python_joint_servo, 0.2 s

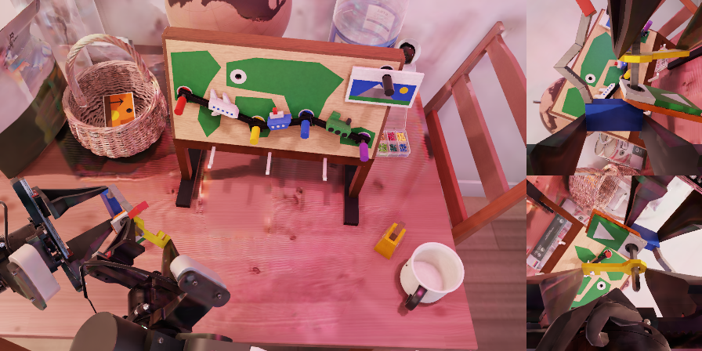R joints 81 107 99 -26 65 89, 229 132 314, 94 21 -26, 10 57 81, 68. L joints 8 48 41 -5 57 69, 275 196 312, 64 -76 -12, -47 -26 -85, 48. Camera 0 4 849, 52 -3 -85, -1 -100 3
right.servo_j([1.410, 1.870, 1.723, -0.460, 1.126, 1.552])
right.gripper.move(0.068)
left.servo_j([0.148, 0.838, 0.723, -0.085, 1.004, 1.205])
left.gripper.move(0.048)

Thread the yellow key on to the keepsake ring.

right.servo_j([1.409, 1.876, 1.731, -0.461, 1.125, 1.551])
right.gripper.move(0.084)
left.gripper.move(0.005)
